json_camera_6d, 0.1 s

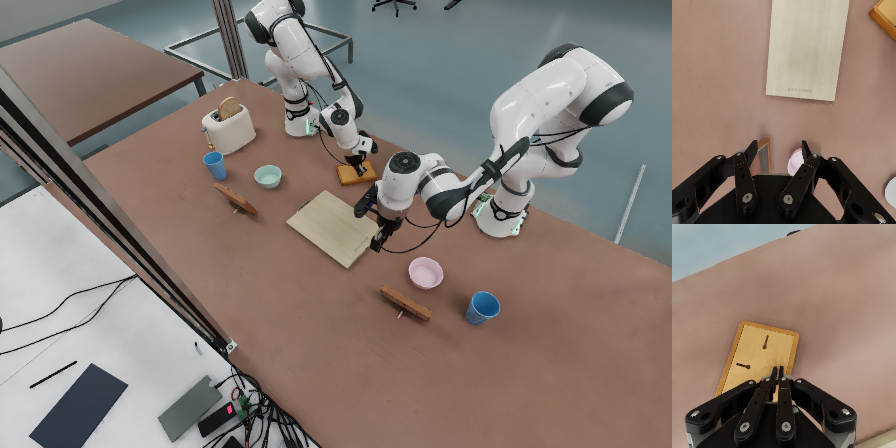R 108 -227 1443, 28 45 85, 49 70 -53, 7. L 150 57 1025, -3 56 83, 59 -66 47, 74. Camera 1056, -1 -60 -80
{"right": {"position": [0.108, -0.227, 1.443], "rotation": [0.829, -0.559, 0.025, 0.487, 0.698, -0.526], "gripper": 0.007}, "left": {"position": [0.150, 0.057, 1.025], "rotation": [-0.806, -0.503, 0.311, 0.591, -0.659, 0.466], "gripper": 0.074}}

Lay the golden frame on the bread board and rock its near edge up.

{"right": {"position": [0.107, -0.236, 1.435], "rotation": [0.826, -0.563, 0.028, 0.491, 0.696, -0.524], "gripper": 0.000}, "left": {"position": [0.150, 0.057, 1.025], "rotation": [-0.806, -0.503, 0.312, 0.591, -0.659, 0.465], "gripper": 0.074}}
